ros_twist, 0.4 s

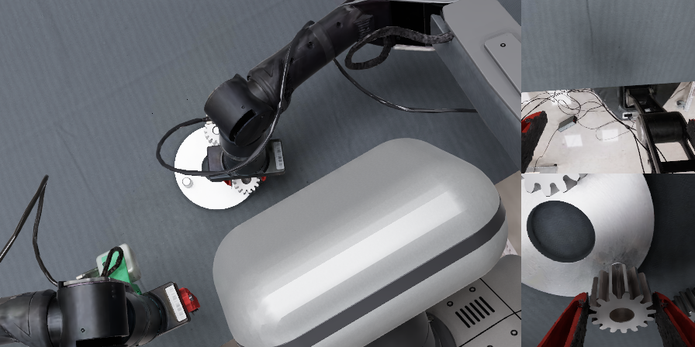R 289 2 46, -19 9 -98, -41 -91 0, 41. L 171 200 188, -12 -6 -99, -11 -99 8, 98. Camera 157 55 1033, 13 -8 -99, -52 -86 0

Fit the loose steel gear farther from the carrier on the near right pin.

right_twist: {linear: {x: 0.000, y: 0.000, z: -0.022}, angular: {x: 0.00, y: 0.00, z: 0.00}}
right_gripper: {position: 0.000}
left_twist: {linear: {x: 0.000, y: 0.000, z: 0.000}, angular: {x: 0.00, y: 0.00, z: 0.00}}
left_gripper: {position: 0.098}
